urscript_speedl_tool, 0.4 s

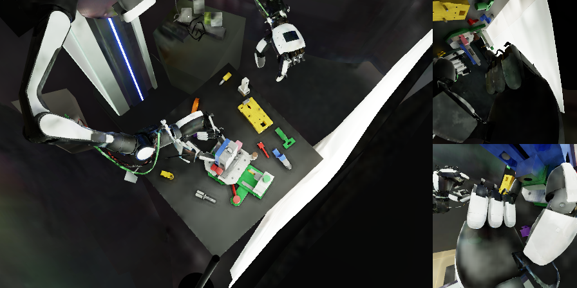R 7 1160 313, 62 68 -40, -57 3 -82, 43, tips 36 109 71, 39 41 76, 22 74 5, 36 74 -9, 47 74 -25. L 174 1098 552, -58 46 -68, 67 -21 -71, 59, tips 43 -115 77, 41 -30 81, 28 -73 16, 41 -70 3, 56 -67 -11. Camera 1244, 0 96 27, 100 0 0

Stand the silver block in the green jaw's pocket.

speedl(in_tool([0.000, -0.001, 0.003, 0.00, 0.00, 0.00]), a=5) # right
rq_move(123) # right
set_thumb([0.000, 0.000, 0.000]) # right
set_index([0.000, 0.000, 0.000]) # right
set_middle([0.000, 0.000, 0.000]) # right
set_ring([0.000, 0.000, 0.000]) # right
set_little([0.000, 0.000, 0.000]) # right
speedl(in_tool([0.000, 0.000, 0.000, 0.00, 0.00, 0.00]), a=5) # left
rq_move(88) # left
set_thumb([0.000, 0.000, 0.000]) # left
set_index([0.000, 0.000, 0.000]) # left
set_middle([0.000, 0.000, 0.000]) # left
set_ring([0.000, 0.000, 0.000]) # left
set_little([0.000, 0.000, 0.000]) # left
